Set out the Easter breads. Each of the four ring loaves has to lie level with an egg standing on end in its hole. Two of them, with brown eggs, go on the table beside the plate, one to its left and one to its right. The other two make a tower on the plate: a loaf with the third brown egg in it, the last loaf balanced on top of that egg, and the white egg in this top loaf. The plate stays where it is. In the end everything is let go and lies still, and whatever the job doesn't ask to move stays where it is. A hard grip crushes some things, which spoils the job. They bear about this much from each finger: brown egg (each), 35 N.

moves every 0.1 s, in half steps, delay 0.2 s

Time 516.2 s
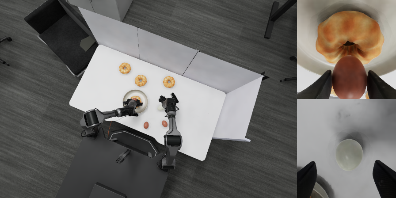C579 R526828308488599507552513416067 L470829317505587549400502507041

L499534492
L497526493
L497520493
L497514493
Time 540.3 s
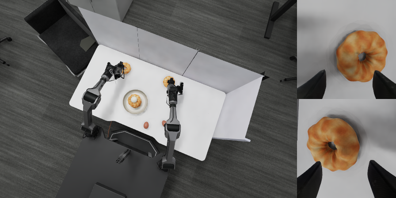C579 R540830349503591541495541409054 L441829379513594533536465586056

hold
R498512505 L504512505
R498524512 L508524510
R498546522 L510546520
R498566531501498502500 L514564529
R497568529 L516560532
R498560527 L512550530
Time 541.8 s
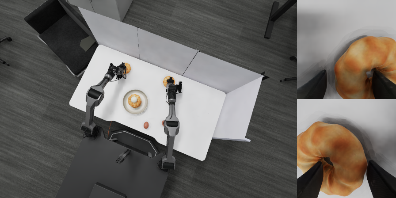C579 R540842355503591541495541409051 L443843382512594532536466587053

R496508502500498500491 L503502507502500499491
R497504503500500500491 L502502506502500499491
R498504501500500500491 L501502502500500500491
R500504500498500501491 L500504500500500500491
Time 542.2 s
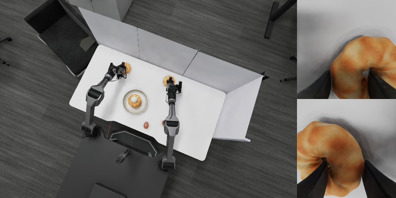C579 R540842355502591541496541409039 L443843384513593533536464586042

R501496497498500501491 L500498496498500501491
R500488496498500501495 L500492494498500501491
R501464491498500501495 L500468489498500501491
R499438487500500500495 L498444484496500502495
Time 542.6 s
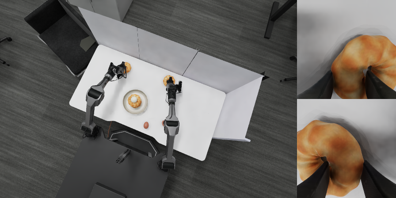C579 R540843355502591541496541409037 L444842384514593534536463586037

R499432487500500500506 L498436484498500501495
R501432491 L499436487500500500495
R501456493 L502452495502500499506
R500474496 L503468497
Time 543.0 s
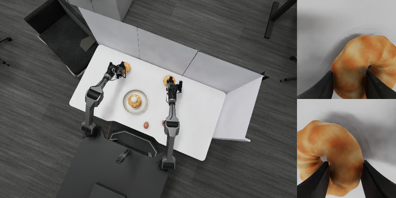C579 R540836354502591540496541409037 L443837382513594532536466587036

R500480500 L503478497
R500482500 L504480498
R500482500 L504480498
R501482502 L504480498
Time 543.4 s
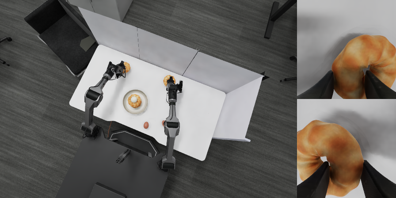C579 R540834353502592540496540408037 L443835382512594532536466587035

R500484500 L504482498
R500488500 L504488498
R500494500 L502494499
hold
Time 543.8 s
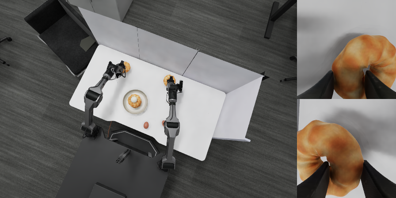C579 R540833353502591541496541409037 L443833382513594532536465586035

hold
hold
R494502490497498499500 L498500484
R485502480 L494500470
R466504454493494499500 L484504431501504502500
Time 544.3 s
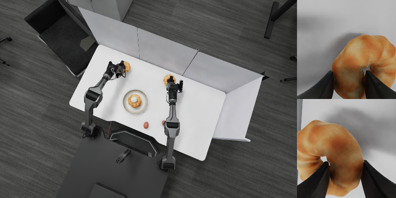C579 R540832353502591541496541409037 L443832382513594533536465586035

R444504434493490499500 L476508400
R431502412493488499500 L467508375505506502500
R427502398495486498500 L463508364507508501500
R429502387499484498500 L460506356510508498500
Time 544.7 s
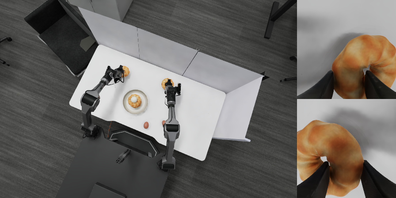C579 R534832344500593536499536407037 L440831369513594532537466586035

R430502380504484498500 L457506351513510495500
R435502369506482500500 L457506351516512491500
R436502362509480501500 L461508354517512489500
R447510366511480500500 L478512386514512486500
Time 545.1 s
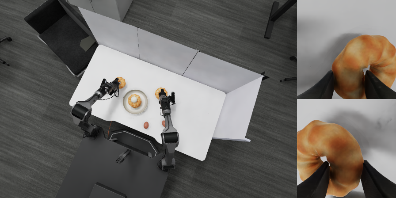C579 R522831323497594533508533406037 L433831343516592536541461583035

R454518374513482501500 L497518415508512484500
R472536412512488502500 L512518456506512484500
R484550446509492501500 L518520482505508487500
R492552480504496500500 L511520500506502493500
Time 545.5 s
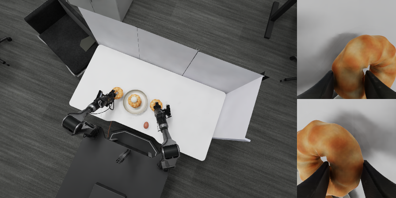C579 R513833299493593537518538409037 L430832325525588540543453577035

R495550493 L499526507
R497542499 L480536504503496507500
R498534496 L468542502501494513500
R498524496 L462544498498492516500
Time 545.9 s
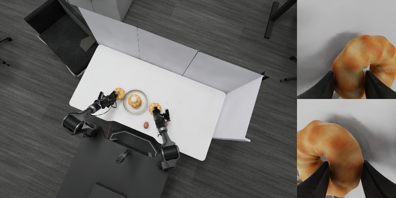C579 R512839295491591540519541411037 L433833324531585542541448575035

R498518496 L462542496496492517500
R500516496 L466534497497494514500
R500516494 L473530498498494512500
R500516494 L481526497499496509500
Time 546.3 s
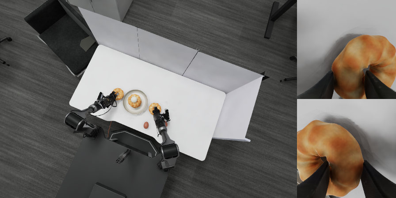C579 R512841295491591540519541411037 L429838325526586543542450575035

R500516494 L485526495498496505500
R498512496 L489522494
R499506498 L492522490
L492518492
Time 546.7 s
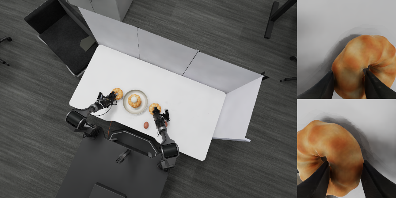C579 R512842295492591540519541411037 L428840326524587543542450576035

L490516491
L488516492
L488516492
L488514492
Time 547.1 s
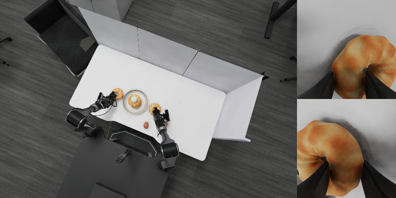C579 R512842295492591540519540411037 L428840325524587543541451577035

L491510495
L495506498
L496504500
L497502499
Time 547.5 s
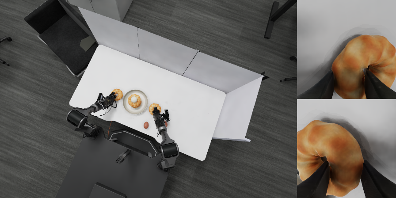C579 R512842295492591540519540411037 L427842325523587543542452577035

hold
hold
R499502498500500500514 L499502498500500500514
R500502496500500500511 L498502496500502500511
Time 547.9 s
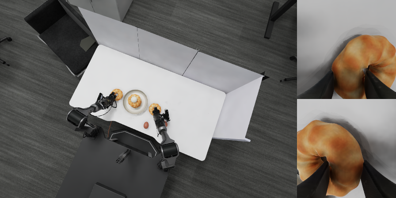C579 R512842295492591540519540411037 L427842325522588543542452577035

R501502497500500500505 L499502498500500500505
hold
R501494497 L498498501
R500490496 L496496500
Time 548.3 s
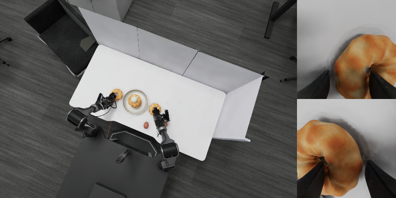C579 R512843294492592539520540411048 L427843324522588542543452577046

R502472490 L493490499
R504456483 L492486497501500502500
R507434471501502502500 L497482493
R510422461 L499482487498500501500
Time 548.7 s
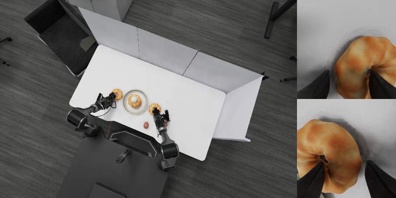C579 R512841294492591540520541411048 L426842324522587543542452577046

R522434454495524513514 L513474484499502492500
R533450449490542524514 L526466485499506487500
R546476448488570540507 L534458477498510484500
R553492450487590551500 L538456471495512483500
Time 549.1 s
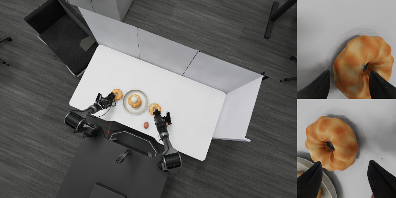C579 R514830289491591540515541410057 L426839323524587544542450576046

R554500452487602557500 L526458468495510487516
R550502453488606559500 L510462468493508494516
R547500457492606558500 L487466473495502504508
R545498462493604555500 L470468480498498512500
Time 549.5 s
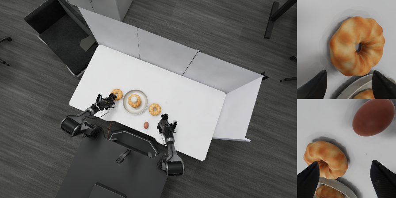C579 R523829280487591538462531413061 L430833319532585541541448575057

R534496473496582543500 L482446494507502512500
R525496481500562532500 L505426507515508509500
R514494492501536519500 L560406503512528504500
R508494499502520510500 L604398494506546500500
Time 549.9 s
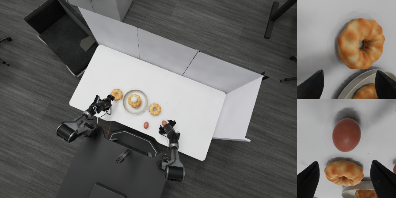C579 R530830273484590541418511444061 L427827316528587541544450575061

R503492503502510506500 L637414471494562502500
R503494503503506503500 L653434451485572506500
R503494501503506501500 L655466425476578510500
R503494501 L654484408470580512500
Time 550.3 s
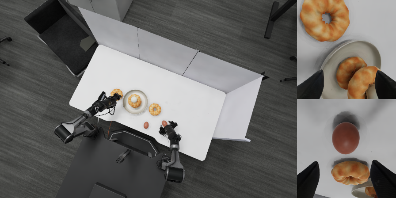C579 R531830272483589543412507453061 L444812315537586535562449559061

R501494502 L645504390469580515500
L637516380468580516500
L624532371466578516500
L613540366465576515500
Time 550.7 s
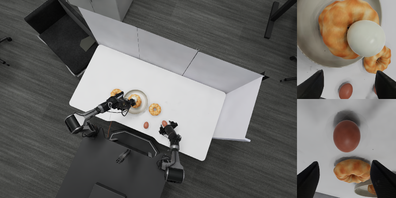C579 R531829273484588544411506455061 L469811301539592504587462532061

L595556365465570515500
L582566368466564516500
L555556397471548514500
L536542424479534511500
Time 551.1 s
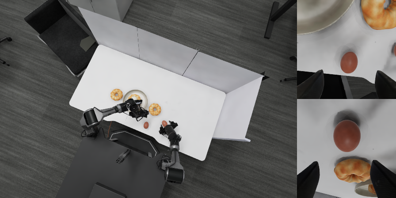C579 R531829273484588545411506456061 L488821281525593472597474501061

L517516458487520505500
L508498477494510500500
L504488488497506497500
L504486490
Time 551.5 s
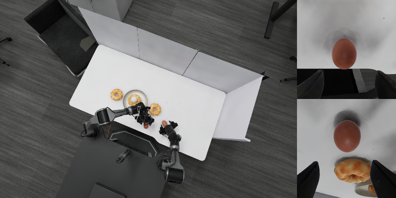C579 R531829272484588544411506456061 L494830270513591460597480486061

L504486490
L502486490
L503488492
L502490495
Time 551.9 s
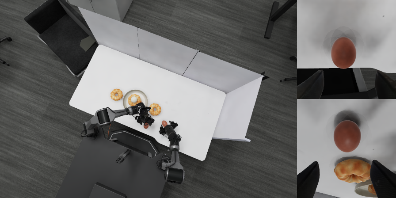C579 R531829272484588545411506456061 L494830270513590459597480485061

L503492497
L502494499
hold
hold
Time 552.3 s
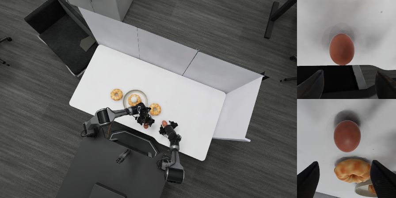C579 R531829272484588545411506456061 L494829269513590458597479484061

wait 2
R500514500494498500500 L501514502499500503500
R498528501489496500500 L502526504
R498552501480494500500 L499552503498502510500
R498570501476494499500 L499576503496502517500
R499566503482496499500 L499576503497500519500
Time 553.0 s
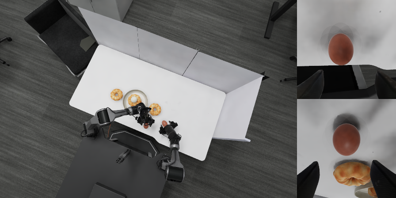C579 R531832272484590541411505455061 L494830269512590458596479484061

R501556502489498500500 L497566503498500520500
R502538504 L494546502499500518500
R501526502 L493532503500500515500
R500518500498502501495 L492522501500500511495
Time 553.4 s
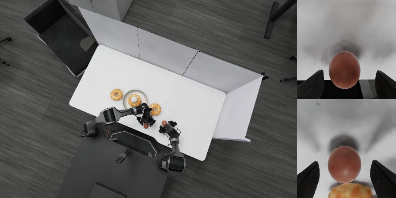C579 R531842272484593532412501452061 L495840269505589455598487483061

R500512496496502502495 L492516501501500508495
R500510494496502502491 L493514503502500506491
R500510494496500502491 L493514503502498506491
R500510494496500502491 L494514502502498506491
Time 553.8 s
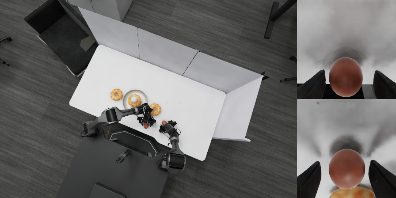C579 R532843273484593533412501453055 L495842269501589455598490483056

R499510492496500502491 L494512502502498506491
R498508494496500502491 L494510502502500504491
R498506496498500501491 L496506502501500502491
R498496496498500501491 L498496501500500496491
